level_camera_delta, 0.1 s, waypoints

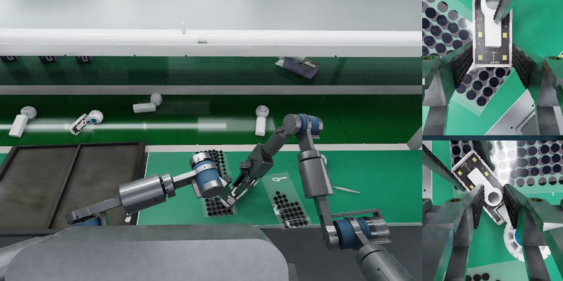R 114 869 532, -35 94 -2, -6 0 100, 25. L 79 899 496, 27 94 21, 69 -4 -72, 45. Camera 940, 1 75 66, 100 -2 0

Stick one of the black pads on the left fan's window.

R511476498500501500500 L501499500501501500489
